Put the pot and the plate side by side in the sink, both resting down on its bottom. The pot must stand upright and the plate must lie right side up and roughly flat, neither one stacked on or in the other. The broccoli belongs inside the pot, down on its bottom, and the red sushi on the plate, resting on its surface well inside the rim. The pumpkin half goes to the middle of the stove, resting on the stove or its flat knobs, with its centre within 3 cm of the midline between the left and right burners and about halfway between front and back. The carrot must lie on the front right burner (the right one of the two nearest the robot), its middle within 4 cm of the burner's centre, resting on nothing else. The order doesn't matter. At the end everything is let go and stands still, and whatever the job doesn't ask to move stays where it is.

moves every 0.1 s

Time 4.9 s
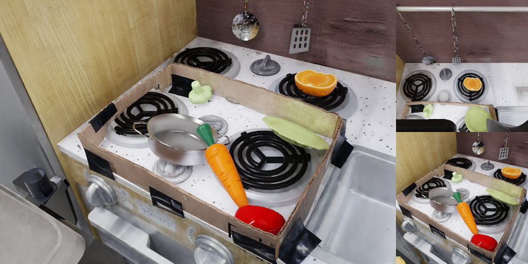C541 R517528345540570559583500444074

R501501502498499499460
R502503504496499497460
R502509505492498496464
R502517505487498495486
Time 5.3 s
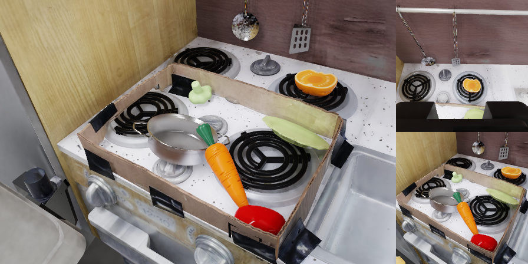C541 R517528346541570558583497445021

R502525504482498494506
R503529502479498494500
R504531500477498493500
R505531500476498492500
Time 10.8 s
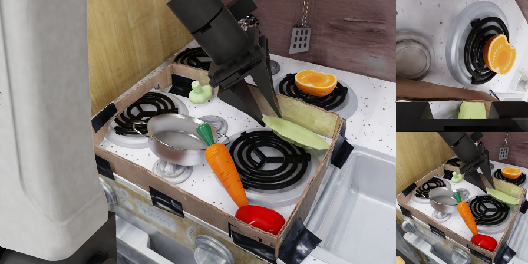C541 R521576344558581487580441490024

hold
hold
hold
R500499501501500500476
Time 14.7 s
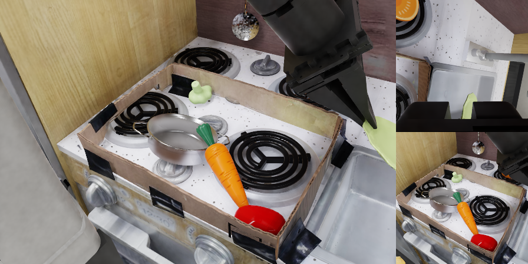C541 R541558318565576495573436474003

R525508464502496500497
R524510464502496500497
R524512466502496500497
R522514467502496500497
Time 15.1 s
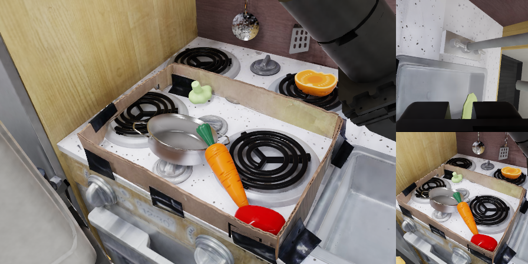C541 R553559306568573499569435467003

R519522469502496501497
R515530471502495502497
R513537472502496504497
R506534480500495505497
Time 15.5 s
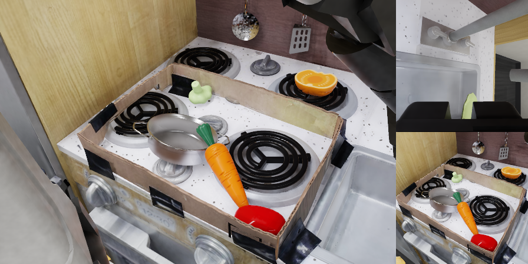C541 R561564297571570502566435463003

R504541486501496504497
R506545490503496501497
R506551487503498500497
R498554488502499503497
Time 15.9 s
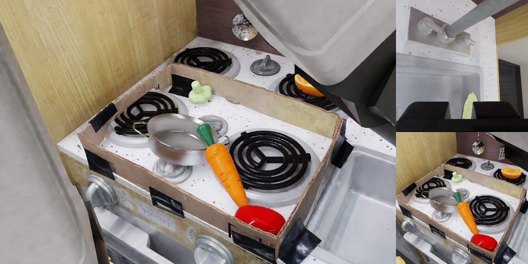C541 R566571295575566507563434459003

R493549491501499504497
R492541494501499503497
R493534494
R492528493500500503497
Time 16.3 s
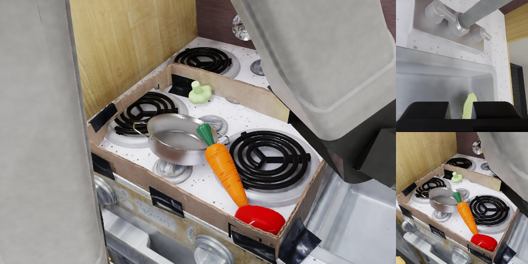C541 R567583295575565509562434458003

R493524493500500502497
R494521494
R494521495500500502497
R494521495500500502497
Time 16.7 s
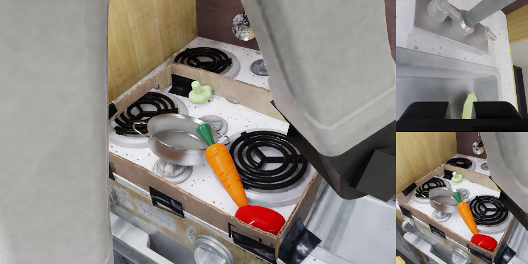C541 R569585296577563510561433457003

R493519495
R492518495500500502497
R494516497
R493515496
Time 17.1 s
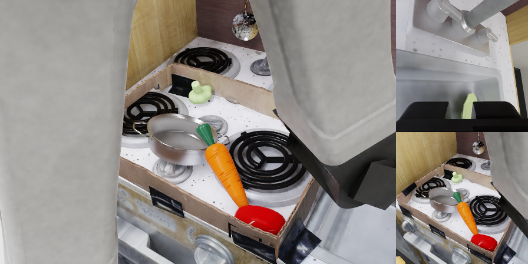C541 R570587296578562511560432457003

R492514495
R493511495
R493510496
R493510496
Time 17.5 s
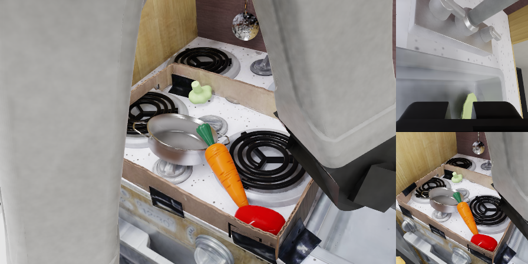C541 R569588296577562511560433457003

R493510496
R494507496
R497504497
R499501498
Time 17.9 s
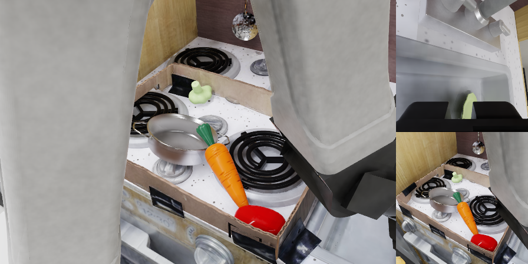C541 R568590295576564511562434457003

hold
hold
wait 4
R498503500500500500517
R496507501500500501517
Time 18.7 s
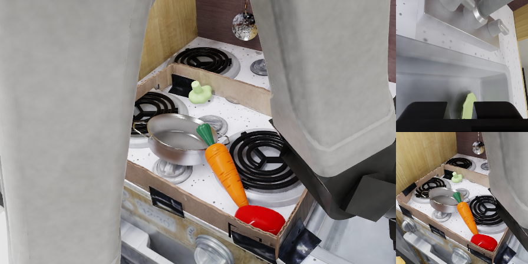C541 R568591295576564511561434457013

R492511503499500502515
R490513505
R490504508500500500500
R489496511500500499500
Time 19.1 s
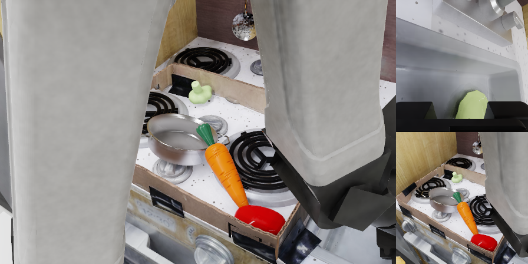C541 R564595296575566511563435457020

R500475513502501494500
R513454513504502490500
R517446510507507491500
R517448510509513493500
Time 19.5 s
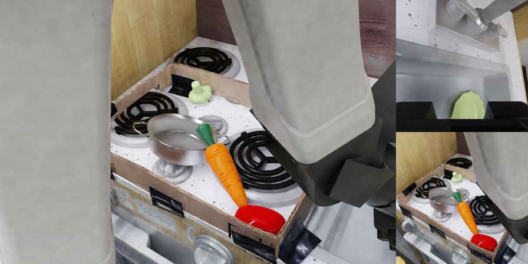C541 R564589297576564511561435455020

R514451511512518496500
R511451510514521498500
R507451510515524498500
R505450511516525498500
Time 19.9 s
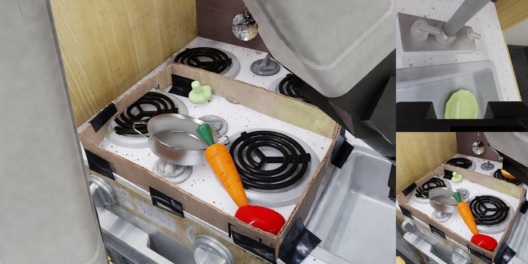C541 R564580298573568502555443439020

R500452513516525498500
R497455513516526498500
R493458515516526498500
R490461516516526498500
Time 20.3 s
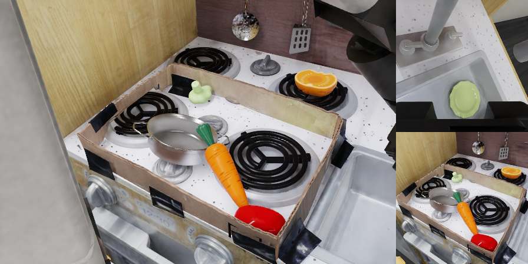C541 R560571300566575491540455420020

R487466518516526499500
R485470519516527499500
R484475520515527499500
R482479520515527499500
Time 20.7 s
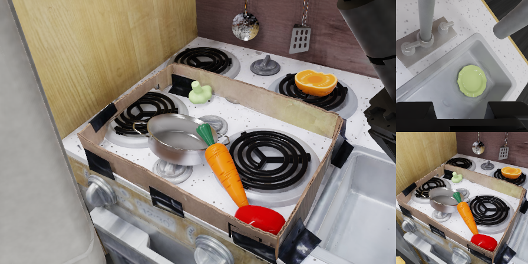C541 R552567303557581484524465409020

R481483521515527500500
R480486521515527500500
R481486522515526500500
R480487523515526500500
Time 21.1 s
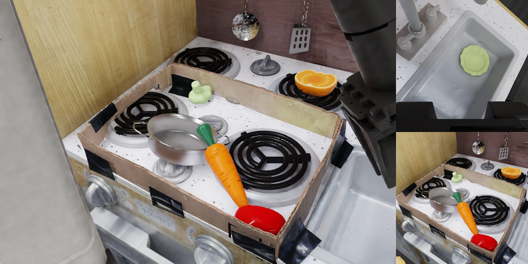C541 R542566306545587478498476403020

R479488524515526501500
R478489525515526502500
R476490524516526502500
R475490524516525502500
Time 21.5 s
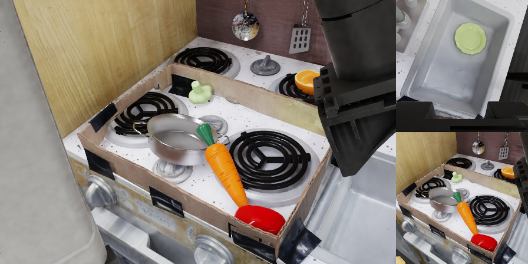C541 R533565310534591476474485405020

R472491523515525504500
R470490522514525504500
R470490521514526504500
R469490520514526504500
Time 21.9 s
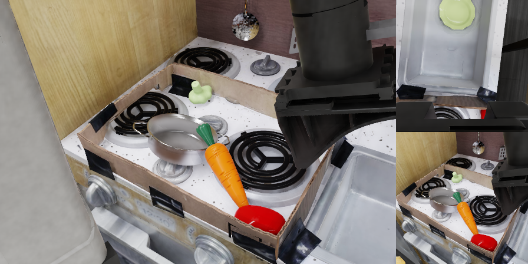C541 R524566314521595478451491413020

R468490519514526505500
R465492517513526506500
R465493518513525506500
R466492518513525506500
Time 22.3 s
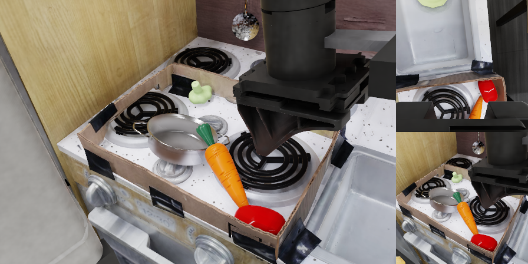C541 R514565318510598485431496427020

R476492514510518504500
R478492512508517504500
R479493511508516503500
R478493510507515504500
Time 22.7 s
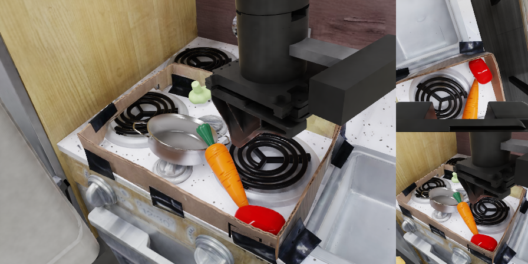C541 R508565321504599491420498441020

R483492508506511502500
R486492508506509502500
R487493507505508502500
R487493507505508502500
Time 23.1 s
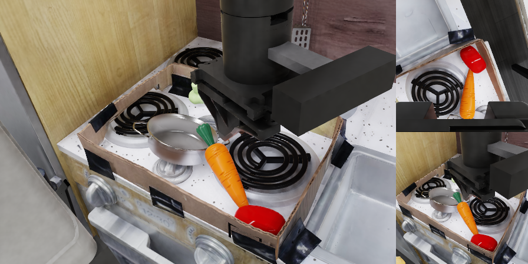C541 R505565323501600495414498449020

R487493507505507502500
R487493507505507501500
R488493508505507501500
R490493506504505500500
